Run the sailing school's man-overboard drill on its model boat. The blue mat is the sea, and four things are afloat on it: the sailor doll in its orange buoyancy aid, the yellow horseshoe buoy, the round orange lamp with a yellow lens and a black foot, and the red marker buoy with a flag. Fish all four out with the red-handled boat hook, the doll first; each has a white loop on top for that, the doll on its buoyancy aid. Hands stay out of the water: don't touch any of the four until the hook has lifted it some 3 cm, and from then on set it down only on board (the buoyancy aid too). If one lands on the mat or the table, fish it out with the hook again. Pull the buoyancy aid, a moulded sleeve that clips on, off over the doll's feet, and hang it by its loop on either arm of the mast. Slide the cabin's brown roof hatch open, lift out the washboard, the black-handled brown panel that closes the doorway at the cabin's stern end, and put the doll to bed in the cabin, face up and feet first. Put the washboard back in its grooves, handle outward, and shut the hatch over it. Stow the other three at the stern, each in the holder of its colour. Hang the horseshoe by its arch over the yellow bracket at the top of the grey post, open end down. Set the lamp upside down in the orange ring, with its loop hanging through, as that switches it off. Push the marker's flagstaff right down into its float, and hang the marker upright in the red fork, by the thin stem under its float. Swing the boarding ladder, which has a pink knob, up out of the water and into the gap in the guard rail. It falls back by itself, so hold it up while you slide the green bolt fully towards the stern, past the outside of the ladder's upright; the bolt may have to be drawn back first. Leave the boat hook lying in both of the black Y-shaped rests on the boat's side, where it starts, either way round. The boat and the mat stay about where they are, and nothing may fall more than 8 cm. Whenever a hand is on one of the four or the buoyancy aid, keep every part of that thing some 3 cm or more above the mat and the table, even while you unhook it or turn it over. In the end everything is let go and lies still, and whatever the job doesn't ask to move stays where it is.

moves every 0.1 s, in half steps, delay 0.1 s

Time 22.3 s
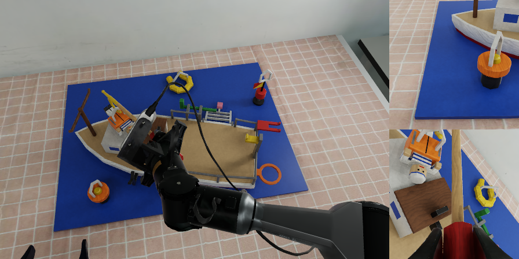C558 R481634327473554580552439559021 L424663274487537592599503513101

R490532498
R492532498501496496490
R492532498501496496490
R492530498501496494490
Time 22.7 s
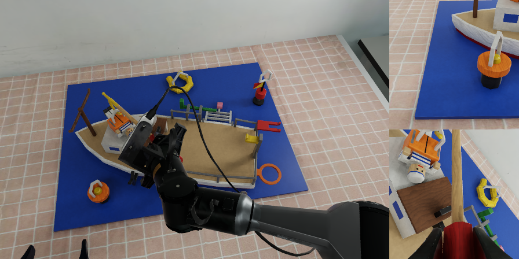C558 R481637327473554580552439559021 L424663274487537592599503513101

R494532497501496494490
R494532497499496494490
R494530497499496494490
R494526497499496494490
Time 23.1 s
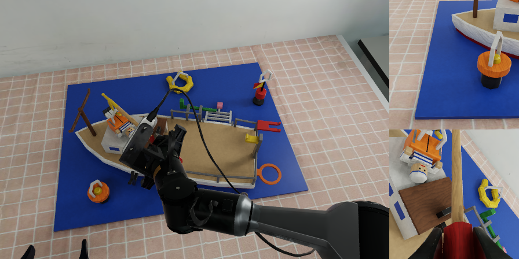C558 R481638327472554580552439559021 L424663274487537592599503513101

R496524497500496492490
R496524497500496492490
R496524497502496492490
R496520497501498494490
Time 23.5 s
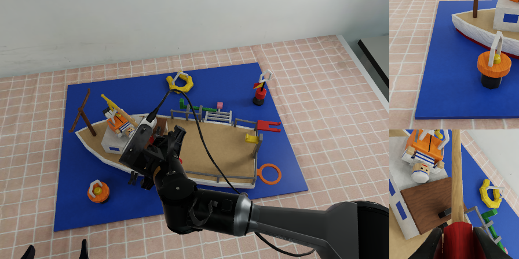C558 R481639326472554579551439560021 L424663274487537592599503513101

R498512498
R498504500
hold
hold
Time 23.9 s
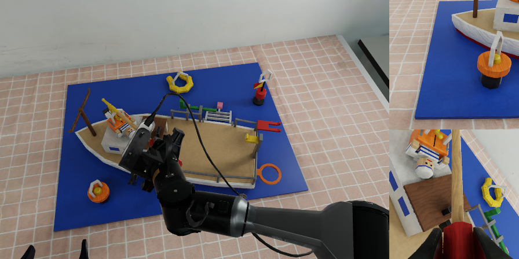C558 R480641326473554579550437560021 L424663274487537592599503513101

R501498506
R499498514
R487498526
R475496536
R465494544
R461496543
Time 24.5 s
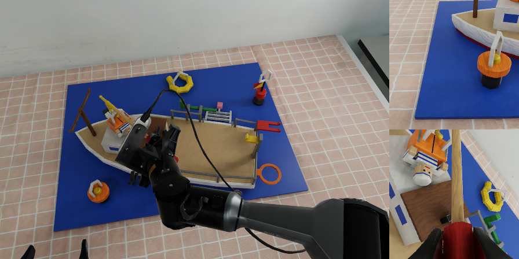C558 R477641331473554580550437560021 L424663274487537592599503513101

R467498536
R474498530
R486488518
R494478511
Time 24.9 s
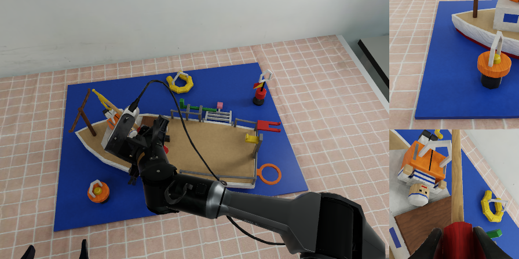C558 R471641336472554579549437560021 L424663274487537592599503513101

R497456507
R498440510
R499432494500498502490
R502430478501496504490
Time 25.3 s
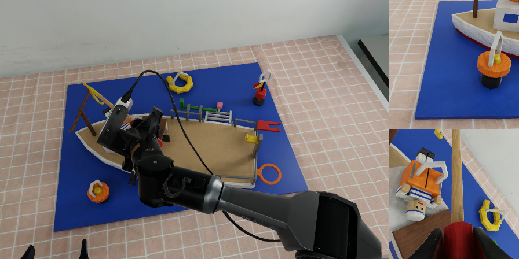C558 R469633336470553579549437561021 L424663274487537592599503513101

R502448449503488507490
R500458427504482511490
R499472429502484511490
R496494428502482509490
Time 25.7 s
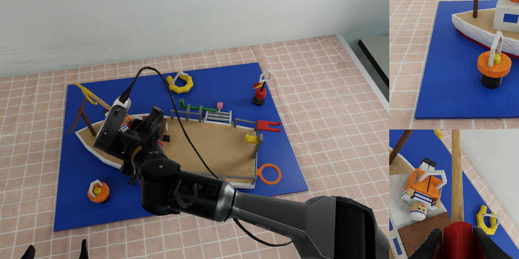C558 R469628327463551578546438563021 L424663274487537592599503513101

R496510426501480506490
R498518424501478506490
R499528429499478504490
R499536431498480502490
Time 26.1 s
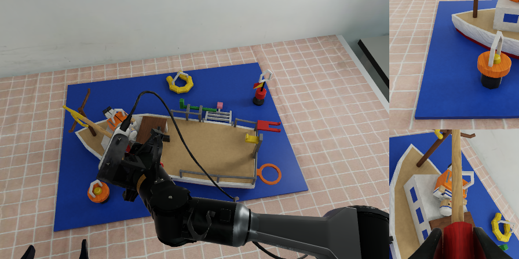C558 R469633316454551573540438568021 L424663274487537592599503513101

R498540436498482500490
R500526455498488500490
R501520465498490500490
R501518472498490500490
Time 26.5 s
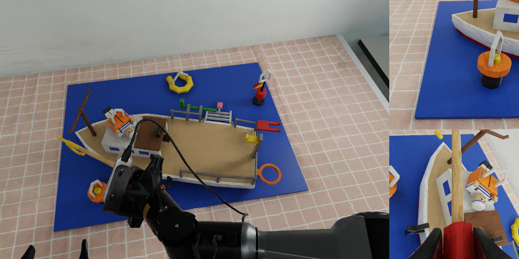C558 R469640306449553568531438572021 L424663274487537592599503513101

R503518474498492500490
R503516476500492500490
R502512480500494502490
R501506484500496502490
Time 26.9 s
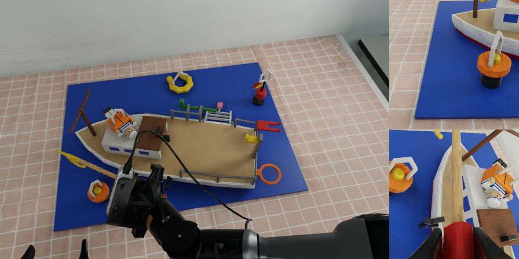C558 R469644304448554566528438573021 L424663274487537592599503513101

R500502488498496502490
R502502488
R502504488498496500490
R502506488
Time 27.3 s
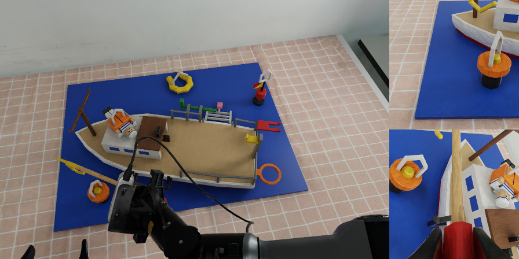C558 R469647302447555564526438574021 L424663274487537592599503513101

R502502492
R501498494
R500494498
R502494498
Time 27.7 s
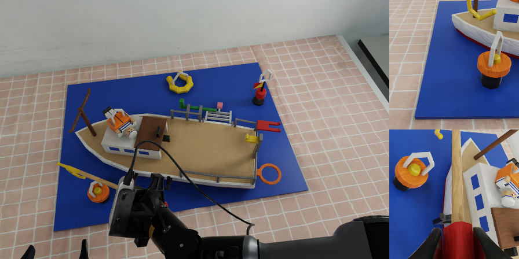C558 R469648301446555564525438575021 L424663274487537592599503513101

R502494500
R502494500
R502492500
R502494500
R502496500
hold
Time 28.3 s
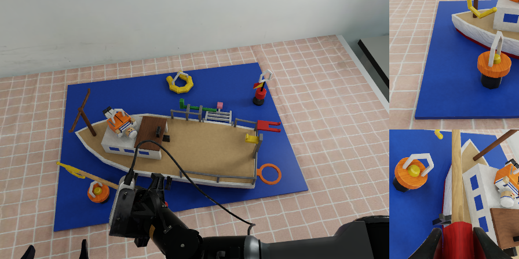C558 R470647301446555564525439575021 L424663274487537592599503513101

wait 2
R500508500
R498516500
R498532502
R495546503
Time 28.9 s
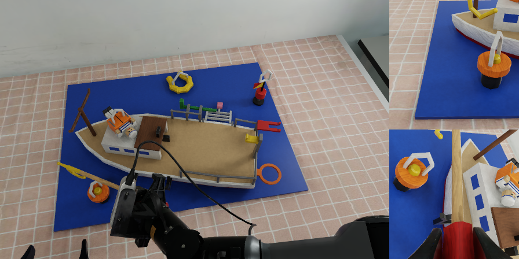C558 R470648301445555564526439575021 L424663274487537592599503513101

R495560503
R495566503
R495554503
R495544503
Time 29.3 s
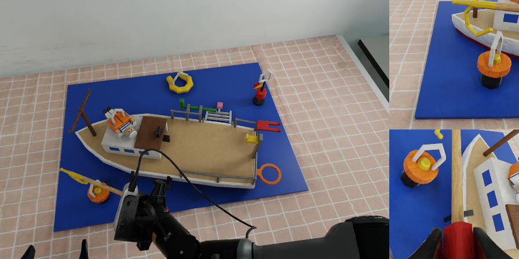C558 R469657300444555562525439576021 L424663274487537592599503513101

R499526504
R499516504
R504510503
R506510501
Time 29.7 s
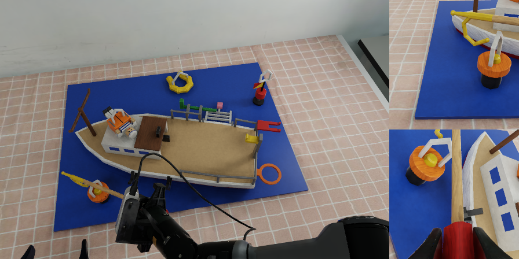C558 R469659300444555562525440576021 L424663274487537592599503513101

R515508497
R520506494
R526500493
R529494489
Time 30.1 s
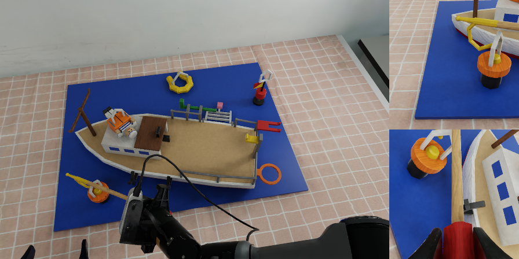C558 R472660299445556562524440576021 L424663274487537592599503513101

R530490492
R530488494
R529484497
R527478499
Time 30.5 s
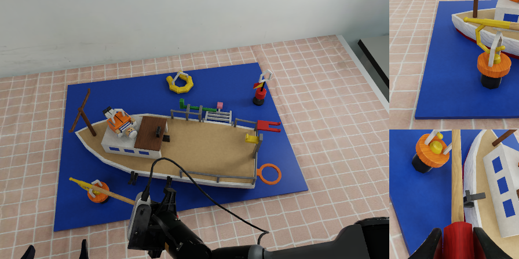C558 R475658297444555561524440576021 L424663274487537592599503513101

R522468500
R518460503
R513450507
R507440507
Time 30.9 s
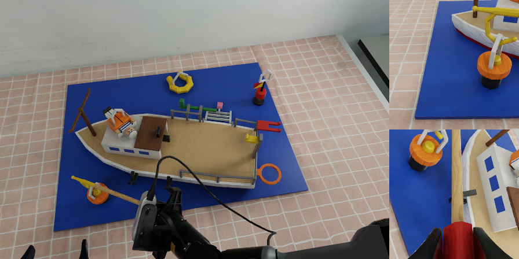C558 R478653296444555562524440576021 L424663274487537592599503513101

R505438507
R504440509
R504454509
R505464507
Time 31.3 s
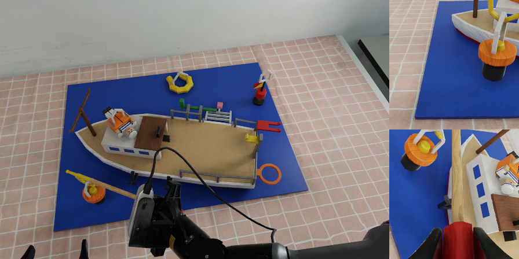C558 R477644296444555562524439576021 L424663274487537592599503513101

R503478505
R503486505
R503490505
R503490505
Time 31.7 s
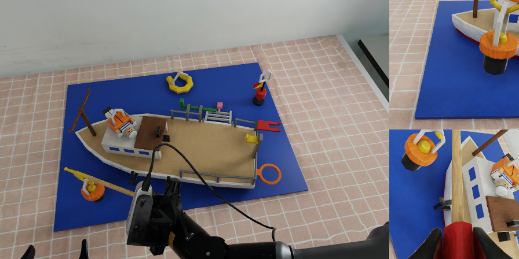C558 R477643296444555562524439576021 L424663274487537592599503513101

R503490505
R501492504
R502494502
hold
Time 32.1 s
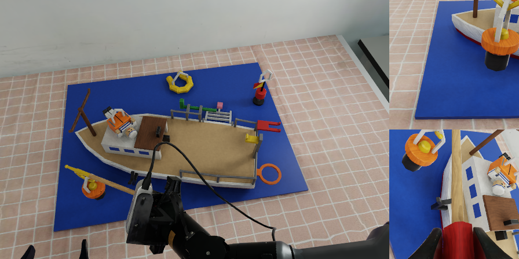C558 R478642297445555563525439575021 L424663274487537592599503513101

hold
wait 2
R504492501
R508482500
R520462500
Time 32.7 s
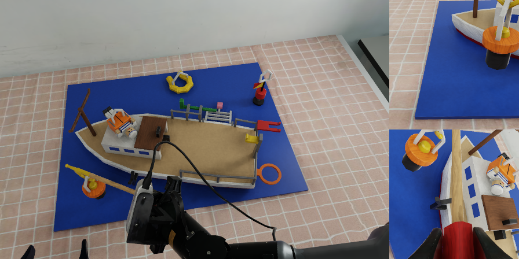C558 R478641297445555563525439575021 L424663274487537592599503513101

R531446500
R546434503502502498490 L506496509496504499500
R554430504 L511490516494508501500
R569436513502506498490 L531472543492518500493
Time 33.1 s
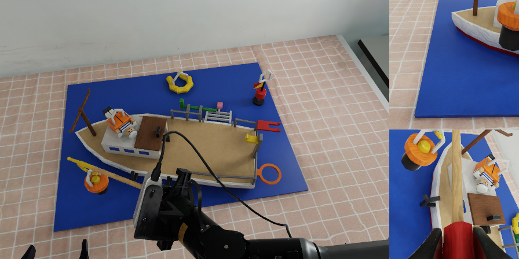C558 R485630297446554564526438574021 L425664274488541591599504512101

R580442519502508498490 L546452566492526500493
R592452532502512498490 L567434596498532500488
R598460541501514496490 L580424615506534499492
R593466555501518496490 L589422629515532497488
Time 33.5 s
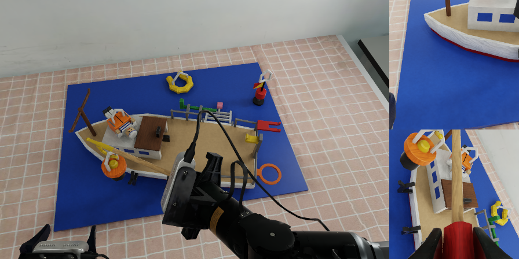C558 R499619301449553568531438572021 L433657287503546589600505494088

R586468563501520496490 L594422634521530496492
R571466577502522498490 L598428639528528493488
R558460589502524500490 L598430639532526492491
R551454595504526503490 L602436638535526486490
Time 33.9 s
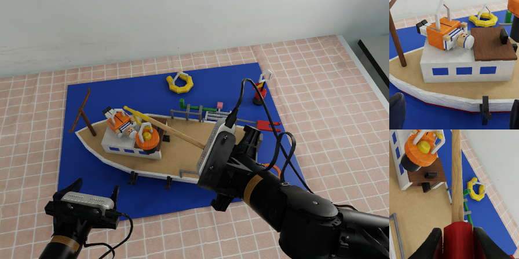C558 R513613313460554574540437567021 L448647310518536591598505479072

R544454598503526505490 L608438635538526485494
R535460594504522503490 L613442634541526479500
R528468589504520503490 L613446632543526478500
R515476568504512503490 L609454621541526475500
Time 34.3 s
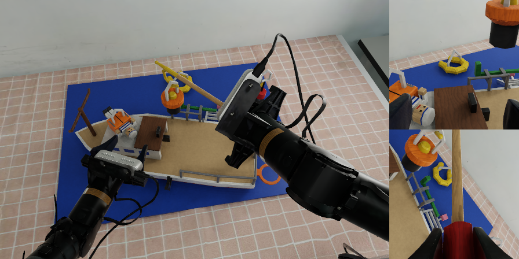C558 R522605328472552581551437558021 L464641333533517593594502466067

R504482552504508503490 L606460608541526475500
R494492531 L583468579533522478500
R486498518 L563472555526518483500
R484500509 L537478528516510489500
